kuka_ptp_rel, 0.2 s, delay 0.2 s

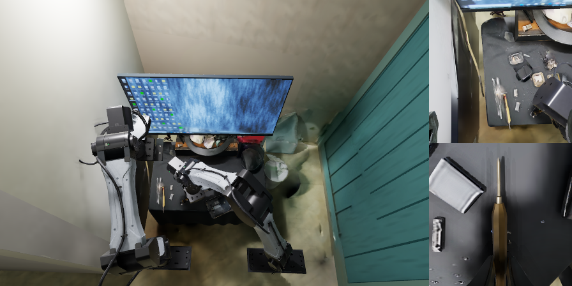R joints 53 123 88 -55 0 116, 238 110 21, 0 1 -100, -89 -45 0, 11. L joints 14 77 99 -83 7 12, 282 257 322, 49 0 -87, 0 -100 0, 98. Camera -97 37 982, 53 -1 -85, 2 -100 2

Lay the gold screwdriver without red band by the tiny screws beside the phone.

R: PTP_REL {A1 0.09, A2 0.06, A3 -0.38, A4 0.43, A5 0.08, A6 0.11}
R: GRIP(28.0)
